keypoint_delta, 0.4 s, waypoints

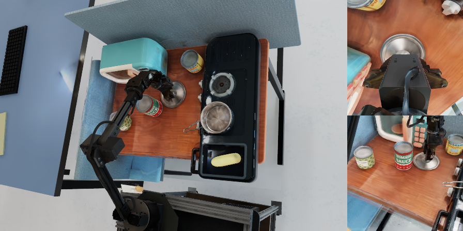R -442 855 309, -1 100 -1, 40 0 -92, 28. Camera 892, -43 87 23, 89 45 0

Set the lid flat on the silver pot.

R493520500498500506502500498
